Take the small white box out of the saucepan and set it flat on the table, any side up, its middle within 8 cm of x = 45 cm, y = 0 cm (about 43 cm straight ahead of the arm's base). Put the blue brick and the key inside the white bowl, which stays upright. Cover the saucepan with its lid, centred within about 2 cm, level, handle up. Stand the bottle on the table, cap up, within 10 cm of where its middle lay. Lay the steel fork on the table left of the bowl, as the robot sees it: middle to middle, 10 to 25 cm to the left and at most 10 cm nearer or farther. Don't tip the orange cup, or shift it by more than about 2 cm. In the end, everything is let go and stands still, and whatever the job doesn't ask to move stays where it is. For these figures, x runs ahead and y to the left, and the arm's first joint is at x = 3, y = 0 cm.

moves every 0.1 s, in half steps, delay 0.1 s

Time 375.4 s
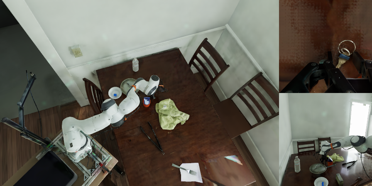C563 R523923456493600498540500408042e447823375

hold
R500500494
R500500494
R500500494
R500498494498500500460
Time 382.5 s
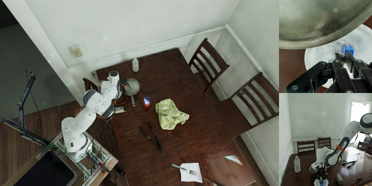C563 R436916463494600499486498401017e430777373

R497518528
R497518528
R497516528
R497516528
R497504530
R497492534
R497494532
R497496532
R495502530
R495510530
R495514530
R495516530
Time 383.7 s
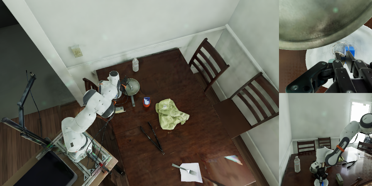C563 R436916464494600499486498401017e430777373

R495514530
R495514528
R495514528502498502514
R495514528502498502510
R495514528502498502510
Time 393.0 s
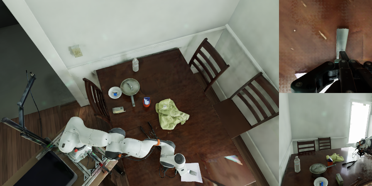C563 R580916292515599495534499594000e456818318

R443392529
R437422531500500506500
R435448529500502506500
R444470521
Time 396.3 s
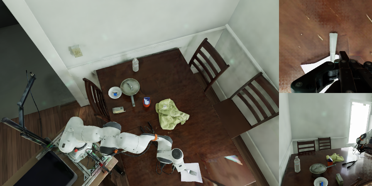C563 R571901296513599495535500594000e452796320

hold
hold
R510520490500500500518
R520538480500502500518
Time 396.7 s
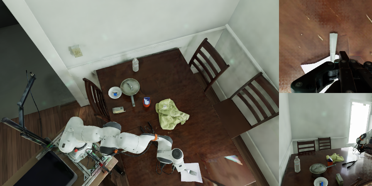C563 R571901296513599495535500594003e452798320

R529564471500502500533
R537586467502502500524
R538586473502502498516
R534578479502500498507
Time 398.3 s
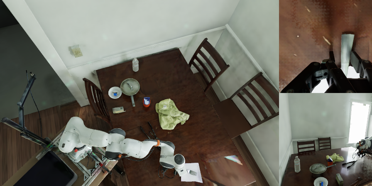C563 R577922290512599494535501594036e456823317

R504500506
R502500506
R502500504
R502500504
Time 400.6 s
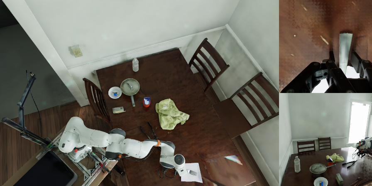C563 R578923291513599495535500594033e456825317

R500498500500500500467
R498500500500500500476
R498500498500500500482
R498500498500500500482
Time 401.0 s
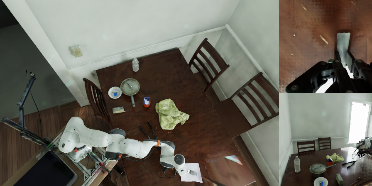C563 R578923291513599496535500594017e456825317

R498500498500500500482
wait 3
R498484502
R498466502
R494438504
R490414506
R474400514
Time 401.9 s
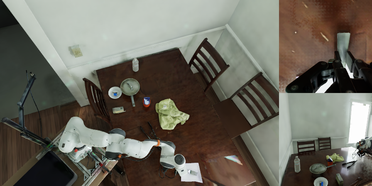C563 R579919291514599495535500594017e456821317

R460396523
R450418527
R449440529
R456466521
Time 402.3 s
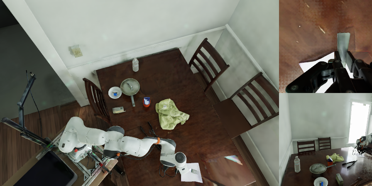C563 R577906293513599496535499594017e455809318

R466482515
R476490508
R484492504
R488490504
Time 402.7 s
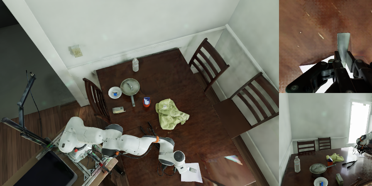C563 R573905295512599496534499594017e454803319

R492488502
R490490502
R490494502
R492500500
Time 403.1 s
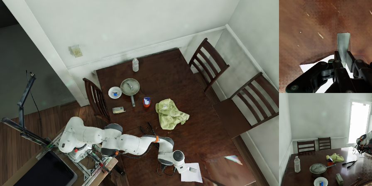C563 R573904295513599496535499594017e453801319

R494504498
R498506496
R502504496
R504502496
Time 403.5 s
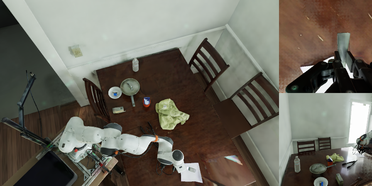C563 R572904295513599496535499594017e452799319

R504500496
R504500498
R504500498
R504500498
R504500498
R504500498
R504500500
R504500500
R504500500
R504500498
R504502498
R502502498
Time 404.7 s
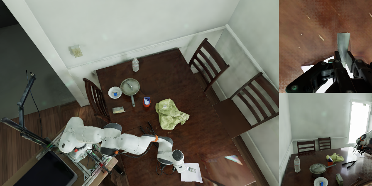C563 R572904295513599495535500594017e452799320

R502504500
R502504500
R502504500
R490492522500494500490
R477478542500488500490
R456454583500476500490
R432430615502468502490
R409412640502460502490
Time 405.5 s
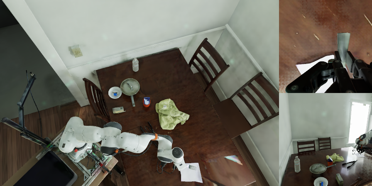C563 R572901303514599495529500596017e451794322

R391400648502456502490
R375402648500456502490
R365408645500454504490
R361420641500454504490
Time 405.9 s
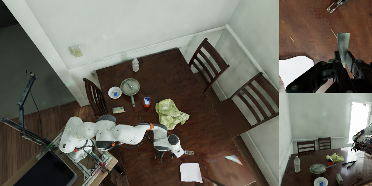C563 R563888325514599499509500600017e443779328

R359428639500454502490
R358436637500454500490
R358444635498454500490
R356450633498454500490
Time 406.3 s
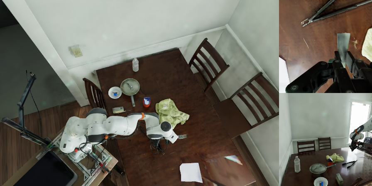C563 R549879348513599503488499599017e432766334

R356456633498454500490
R356464631498454498490
R358470629498454498490
R356478625498456498490
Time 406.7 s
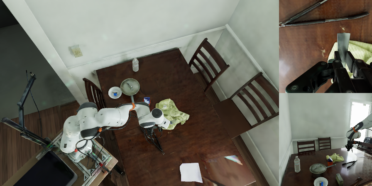C563 R533873371512599505466499594017e422757339

R356482623500456498490
R358486623500456498490
R360488621500458498490
R360490621500458498490
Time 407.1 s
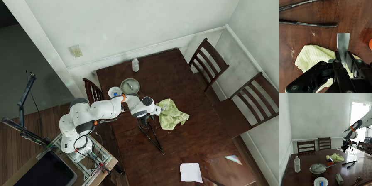C563 R516872393510599507447500585017e413753344

R362492621502458498490
R362492617502458498490
R364494615500458498490
R364496611500458498490
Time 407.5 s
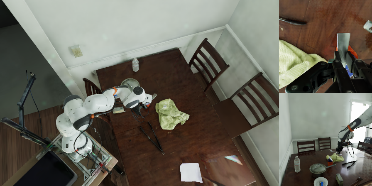C563 R498871415508599510431499572017e407751348

R366498608500456498490
R366500606500456498490
R366502604500458498490
R366504602500458496490
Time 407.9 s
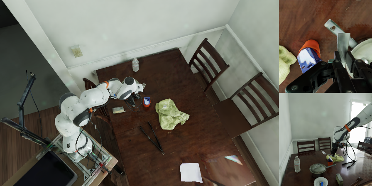C563 R479871435506599511418498556017e403750352

R366508600500458496490
R368512598500456496490
R368516598500456498490e481504534
R370522600500458498490e491510538
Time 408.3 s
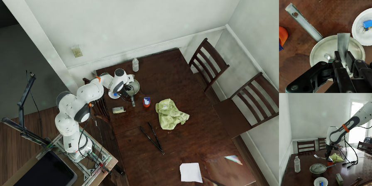C563 R459871453504599513408499538017e400750357

R370524604500456498490
R374522608500456498490
R378524610500458500490
R380534612500458502490
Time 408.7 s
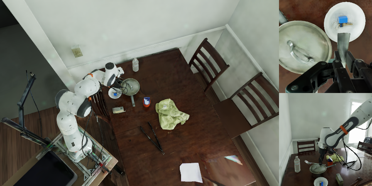C563 R438873469503599513401501517017e400753363

R378546612500456502490
R388570602500456504490
R396588594498454504490
R417610576498456504490
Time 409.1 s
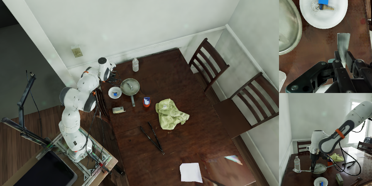C563 R421880485500599513400501494017e404759373

R435626563500456504490
R459636547502458504490
R473642533502460502490
R484628522502468502490e525578562
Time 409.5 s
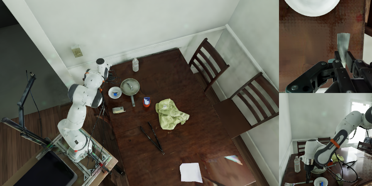C563 R412899491497599512403500475017e410770384

R488612514502476502490
R488584510502484500490
R488564508502488500490
R490546506504490498490
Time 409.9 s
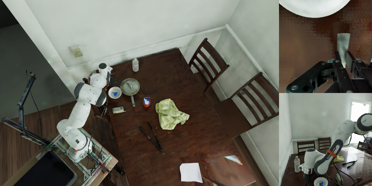C563 R412915492495599511405499469017e414780391

R492536506504492498490
R492530504504494498490
R492526502
R492516502
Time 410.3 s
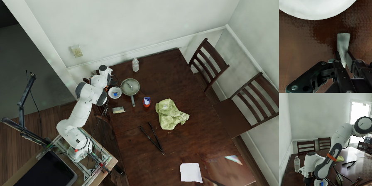C563 R411921492495599512406499467017e414783393

R492508502
R492502502
R492500502
R492500500
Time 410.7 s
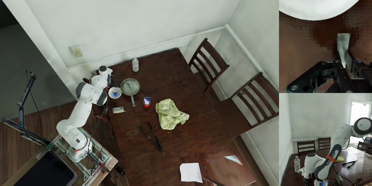C563 R411922493495599512406500466017e414784394

R494500498
R496500498
R498500496
R500500494
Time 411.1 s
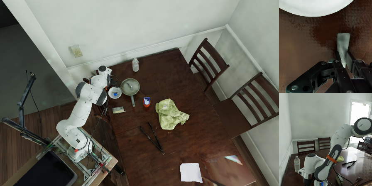C563 R410922493495599513406500466017e413784394

R500500494
R500500494500498502520
R500500494498498502520
R500500494498498502520
R500500496498500502513
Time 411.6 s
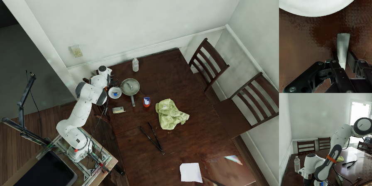C563 R410922493495599513406500465034e414784394

R500476496
R500452496
R500406496
R498366494
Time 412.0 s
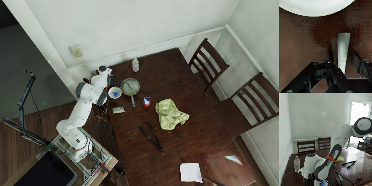C563 R411919494495599514406500465038e414782393

R498344486
R498338480
R496360474494500498500
R493384470494498498500
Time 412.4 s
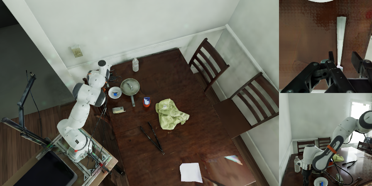C563 R411898496495599515406500466038e412774387

R491418470494498498500
R491442472494500500500
R492466474494500502500
R494478478494500502500
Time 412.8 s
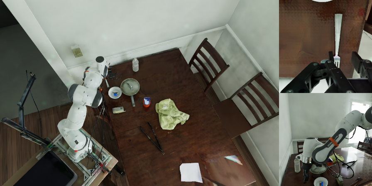C563 R411889495496599515406501465038e409768382

R494484480
R494486482
R492484484
R492484484
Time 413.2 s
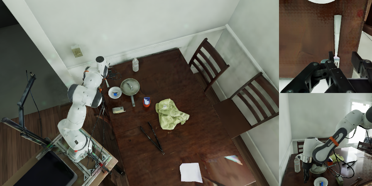C563 R411889494495599514406501465038e409767381

R494484488
R498486490
R500492494
R500498496
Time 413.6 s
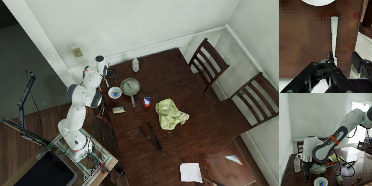C563 R410887493495599513406500465038e408766381

hold
R500504502
R500504502
R500502504
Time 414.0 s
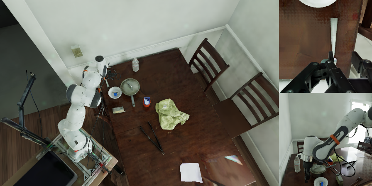C563 R410887492495599512406500465038e408765380

R500502504
R500502504
R500502504
R500502504
R500502504
R500502504
R500502504
R500502504
R500502504
R500502504
R500502504
R500502504
R500502504
R500502504
R500502504
R500500504
R502500504
R502500504
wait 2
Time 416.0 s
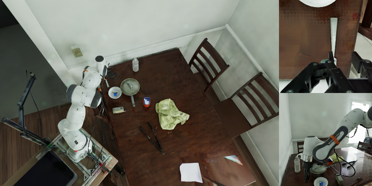C563 R410887492495599512406500465038e408766380

hold
hold
hold
hold
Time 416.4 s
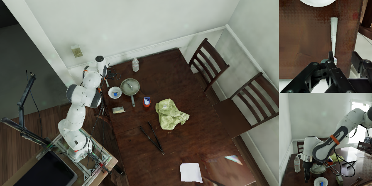C563 R410887492495599513406500465038e408766380

done
